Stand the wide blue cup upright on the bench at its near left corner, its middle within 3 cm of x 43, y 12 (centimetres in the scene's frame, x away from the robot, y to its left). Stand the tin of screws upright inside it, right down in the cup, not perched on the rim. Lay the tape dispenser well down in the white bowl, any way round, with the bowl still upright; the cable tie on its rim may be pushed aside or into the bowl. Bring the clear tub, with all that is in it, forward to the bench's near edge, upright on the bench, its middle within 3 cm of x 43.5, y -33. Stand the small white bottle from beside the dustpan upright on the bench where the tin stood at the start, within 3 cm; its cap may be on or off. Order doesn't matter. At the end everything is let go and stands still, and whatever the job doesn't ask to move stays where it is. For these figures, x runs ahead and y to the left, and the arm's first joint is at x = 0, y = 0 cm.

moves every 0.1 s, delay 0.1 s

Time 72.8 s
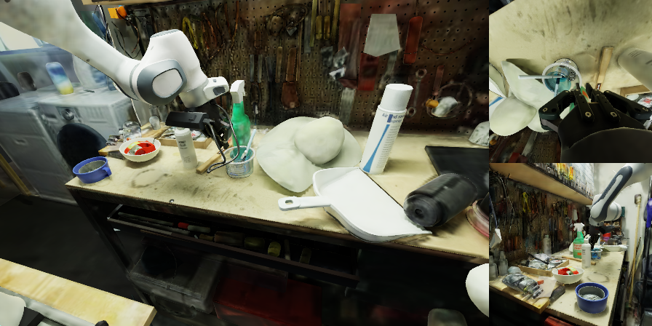C533 R478584411523596517417510556021e387468331

R497499498
R497500498
R497501498
R498501498
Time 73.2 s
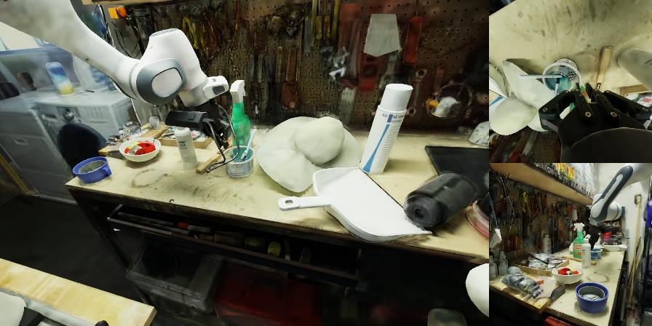C533 R478583411523596517417510556021e387467330

R498501499
hold
hold
hold
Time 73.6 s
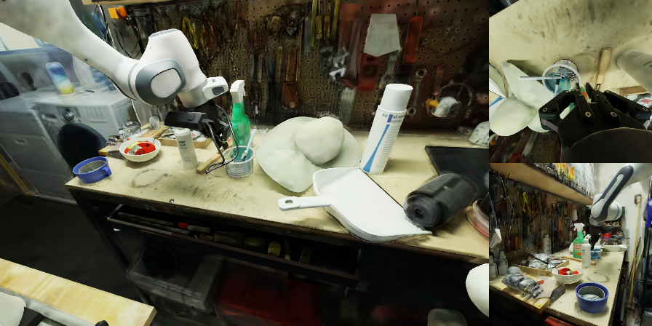C533 R478584410523596517417510556021e387467330

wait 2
R503509501
R505519502500501500500
R508529504
R511535507
R513532508
R511527507
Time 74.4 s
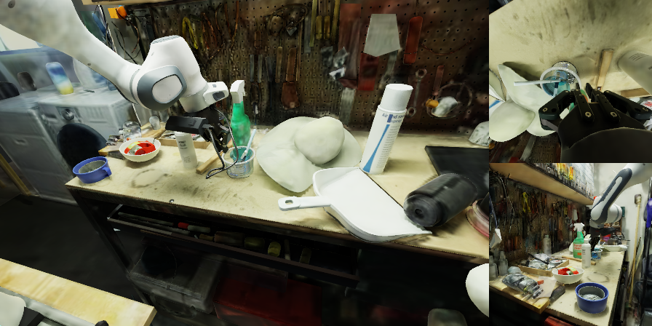C533 R477587410523596517418509556021e387468331

R510527505
R509526505
R508524506
R508517508
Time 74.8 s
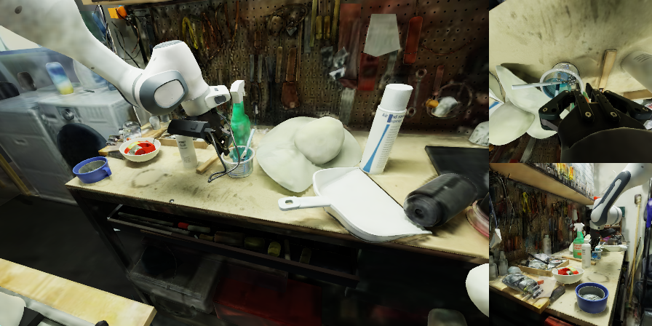C533 R478590410523596517418510556021e389469333

R507511508
R507507507500500499478
R506503505500500499478
R505500503500500499481
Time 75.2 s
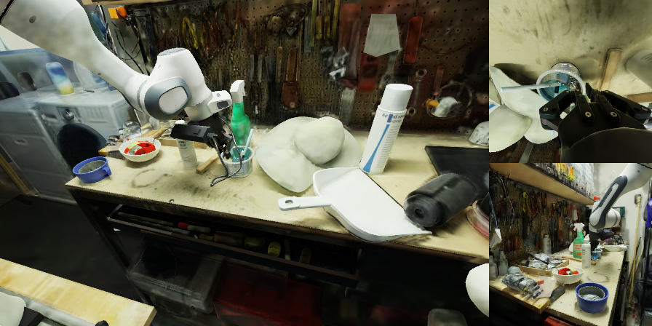C533 R479594411523596517418510556014e390471335

R502499501500500499490
R501499499500500500490
R500499499500500500490
hold
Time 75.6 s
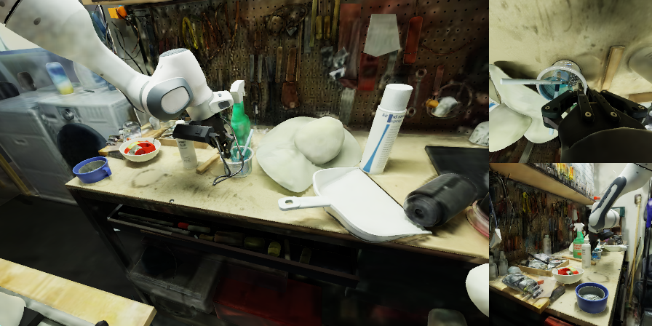C533 R480594412523596517418510556009e391472336

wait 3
R500482499
R500465499
R500466499
R497471496
R495480493
R494488492
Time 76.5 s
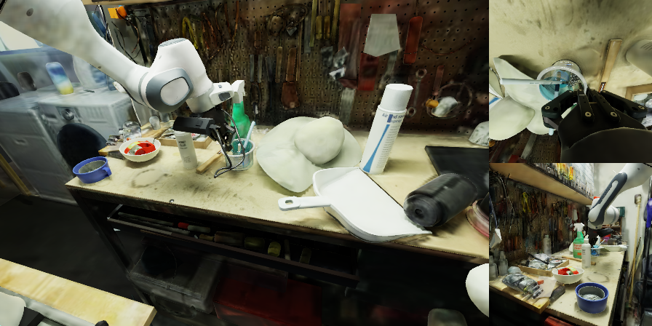C533 R481588414524595519418510556009e390471334

R495492492
R495492492
R496492493
R496493495
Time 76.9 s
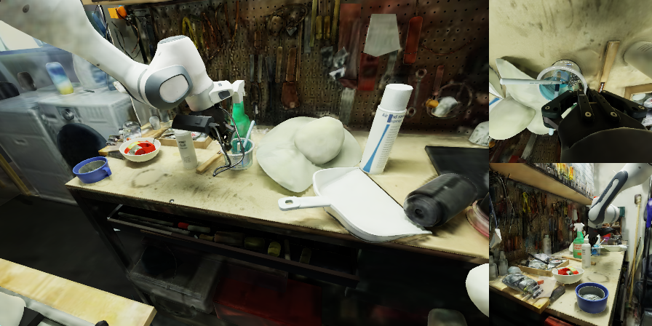C533 R481587413523596518418510556009e389470333

R496495497
R496499498
R497501499
R498503500
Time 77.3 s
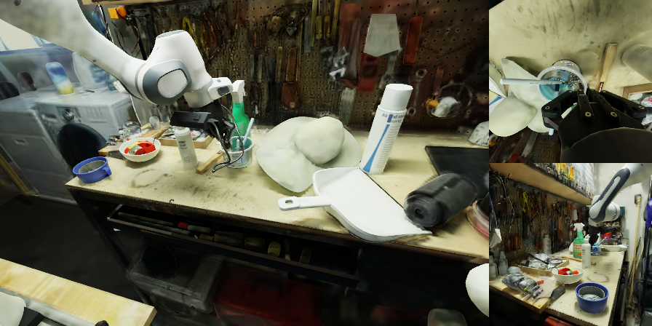C533 R480585412523596517417510555009e388469332

R499502500
hold
hold
R502499502
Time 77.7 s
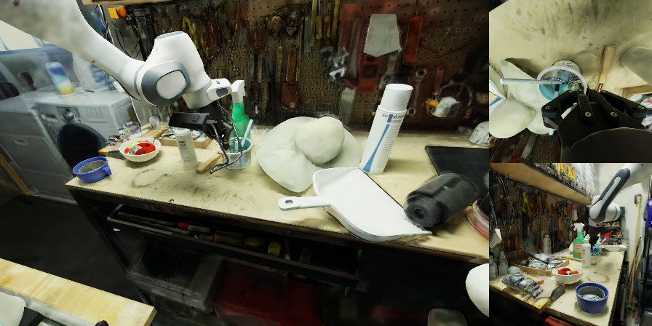C533 R480585412523596516418510556009e388469332

R502499502
R502499502
R502499502
R502499502
R502500502
R502500502
R502500502
R502500501
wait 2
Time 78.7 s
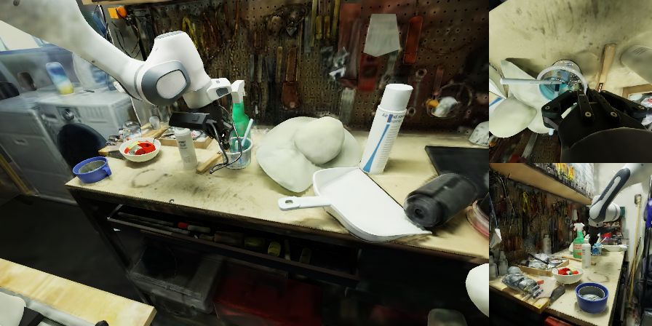C533 R480585412523596517418510556009e388469332

R494501492
R488502484
R478503472
R469502463
R464501459
R461500456
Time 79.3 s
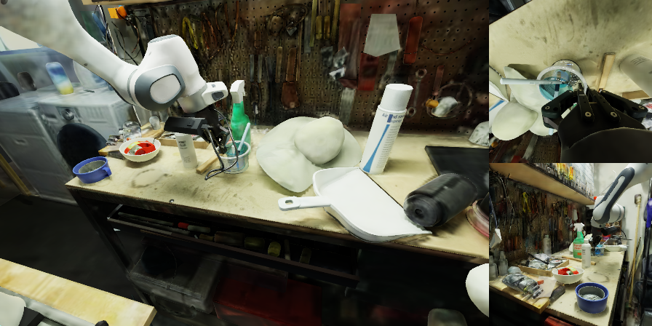C533 R477587406524596516418511556009e386467329

R460500457
R462500459
R469499468
R474503474
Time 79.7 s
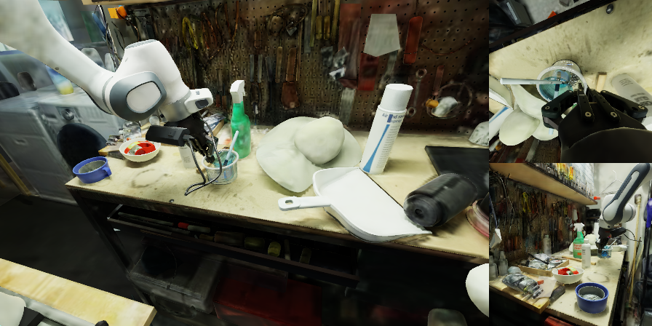C533 R468588395524596516418511556009e382462321

R479505479
R483508483
R486508485
R488507488
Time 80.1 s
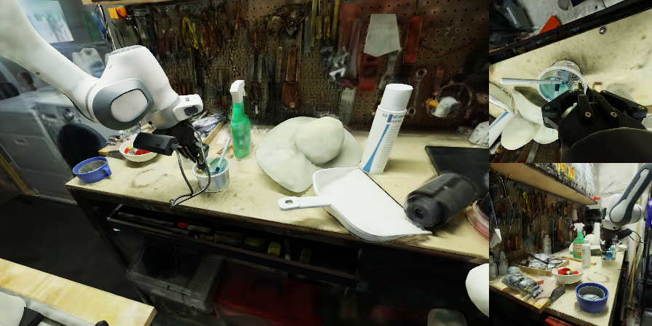C533 R463589390523596516418511556009e379460317

R491503491
R493503493
R495504494
R496506495
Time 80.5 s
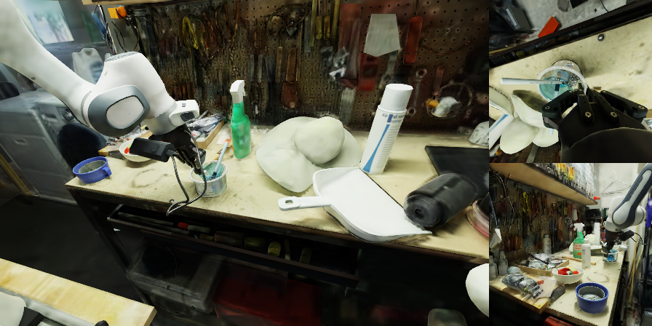C533 R461592388523596516418510556009e379460317

R496507495
R497506496
R498505497
R500503497
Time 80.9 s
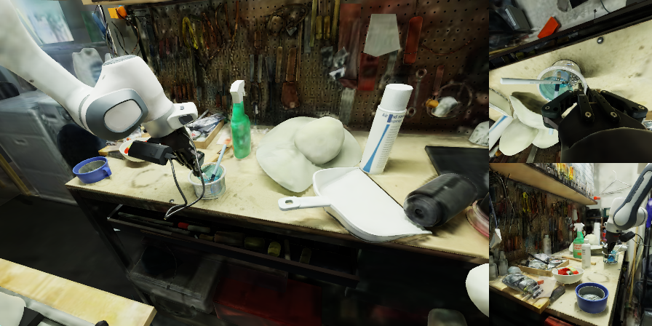C533 R460593387523596517418510556009e379460317

R500503498
R500502498
R500502499
hold
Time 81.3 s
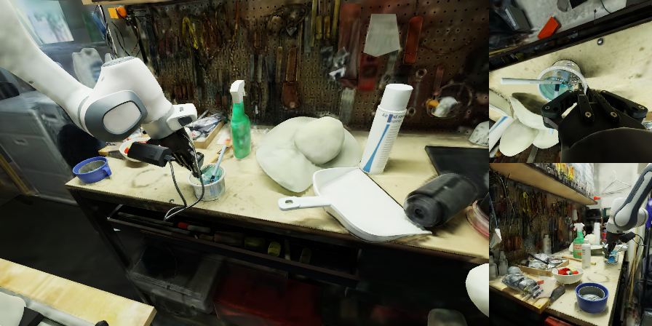C533 R460593386523596517418510556009e379460317

R501501500500500500514
R501501500500500500508
R501501500500500500508
hold
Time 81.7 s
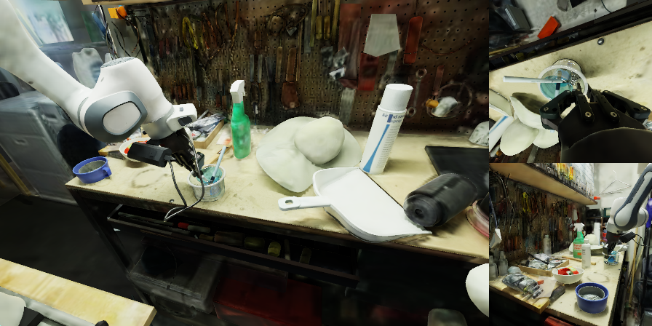C533 R460593387524596517418510556017e379460317

hold
hold
hold
hold
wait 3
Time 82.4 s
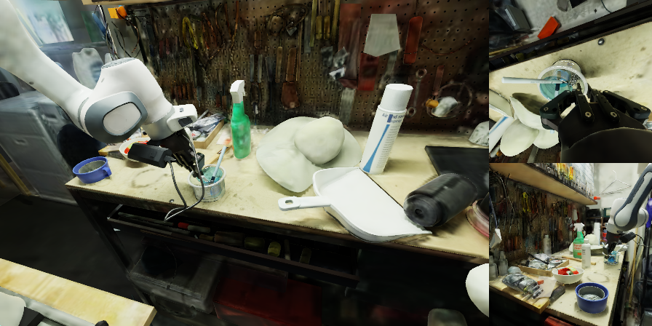C533 R460594386524596517418510556017e379460317

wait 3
R498492500
R496485498
R494477497
R492470494
R489460491
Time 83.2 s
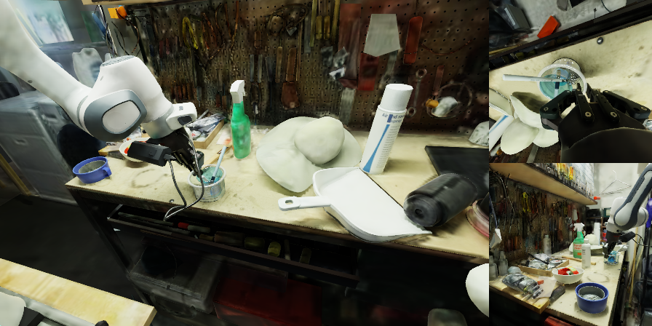C533 R460592387524596517418510556017e378460315

R487453488
R483443485
R480435482
R482449483500502500540
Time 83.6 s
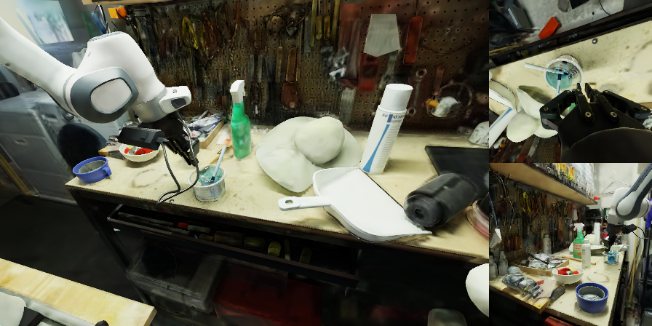C533 R458580386523596517417510555017e373457307

R485466486500502500540
R488485488499502500540
R491496490498502500540
R494500492498502499540
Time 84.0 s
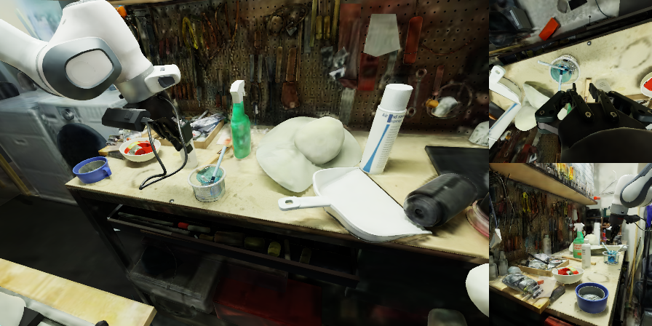C533 R455570384523596519417509555042e368456297

R495499493498502499540
R496497495499502499533
R497496496499501500524
R499496497500501500515
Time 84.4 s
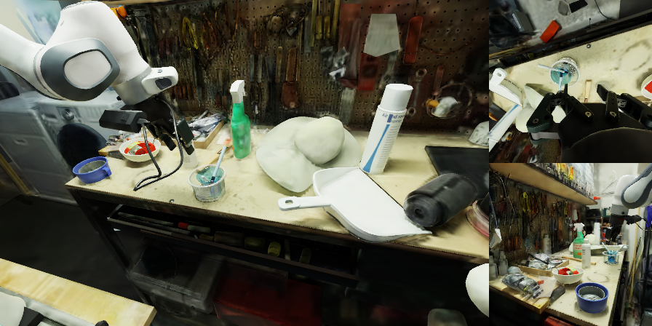C533 R454571383523596517418510556076e367456296

R500497498500500500507
R501499498
R501501499
R502502499
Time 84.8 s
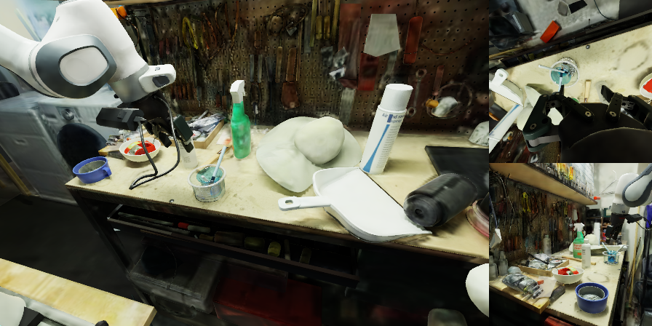C533 R454569382523596517418510556087e366456295

R502501500
hold
hold
hold
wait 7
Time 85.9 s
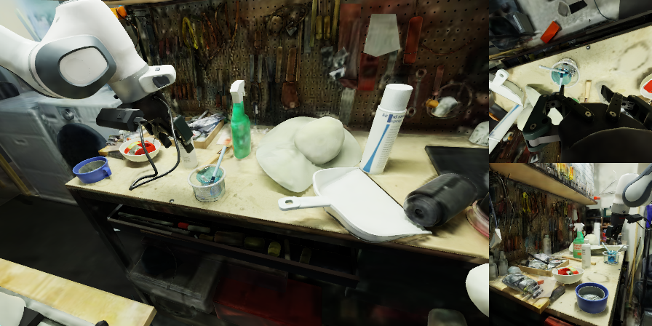C533 R454569382523596517418510556087e366456295

hold
hold
hold
hold
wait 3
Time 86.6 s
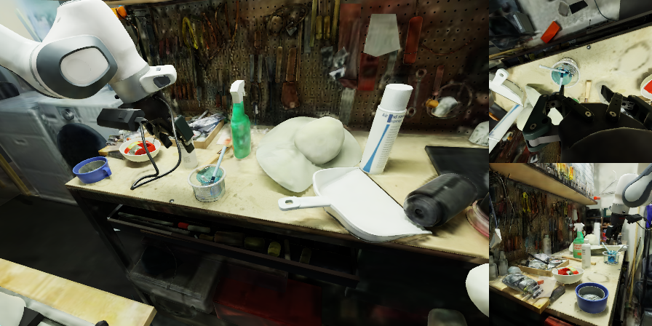C533 R454570382523596517418510556087e367456295

hold
hold
hold
hold
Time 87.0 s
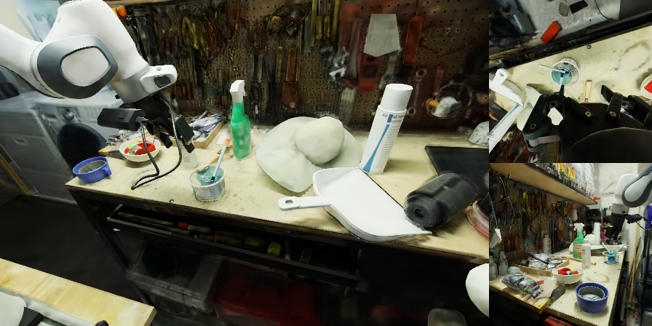C533 R454570382523596517418510556087e367456296

hold
hold
hold
hold
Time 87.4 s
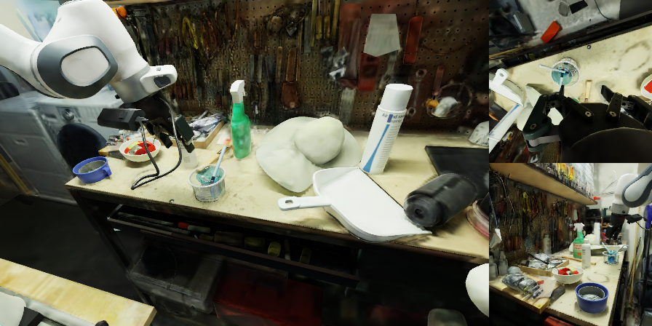C533 R454570382523596517418510556087e367456296

hold
hold
hold
hold
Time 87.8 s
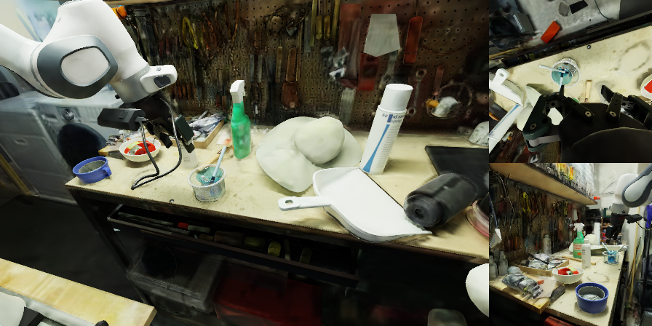C533 R454570382523596517418510556087e367456296

done
